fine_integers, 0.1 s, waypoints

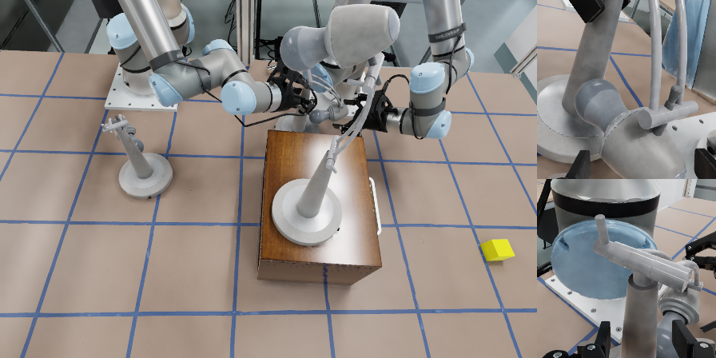R 202 193 173, -55 67 -50, 77 64 0, 56. L 197 319 99, -55 -68 -49, -84 42 36, 87. Camera 869 26 825, -50 6 -87, 1 100 7
20207,19323,17321,-9047,-19386,-5252,5611,19654,31907,9850,12828,-16603,2810,8708

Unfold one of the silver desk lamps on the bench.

19958,19571,17151,-8984,-19378,-5207,5598,19609,31675,9707,13023,-16608,2777,8755
